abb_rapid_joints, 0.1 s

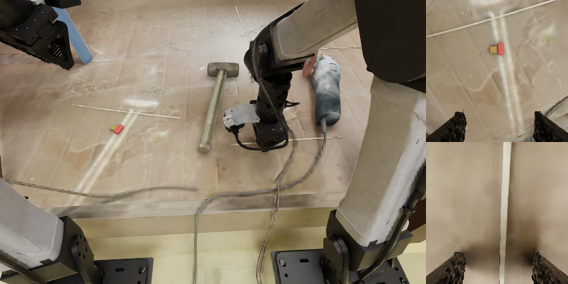R joints 13 106 61 -44 0 -79, 300 -136 13, 0 0 -100, 100 4 0, 50. L joints 13 94 98 -82 9 41, 324 260 244, 24 -10 -97, -48 -87 -2, 51. Camera -78 -10 483, 63 0 -78, -4 -100 -3
T_ROB_R: MoveAbsJ [13.4,106.5,60.6,-44.0,-0.3,-79.1], vmax, fine, tool0;
T_ROB_R: g_MoveTo 50.3;
T_ROB_L: MoveAbsJ [13.4,93.6,98.2,-82.3,9.4,41.2], vmax, fine, tool0;
T_ROB_L: g_MoveTo 51.2;

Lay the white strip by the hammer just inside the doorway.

T_ROB_R: MoveAbsJ [13.4,108.7,59.9,-41.1,-0.2,-79.1], vmax, fine, tool0;
T_ROB_R: g_MoveTo 46.3;
T_ROB_L: MoveAbsJ [12.5,100.0,101.1,-81.1,9.5,56.1], vmax, fine, tool0;
T_ROB_L: g_MoveTo 49.6;
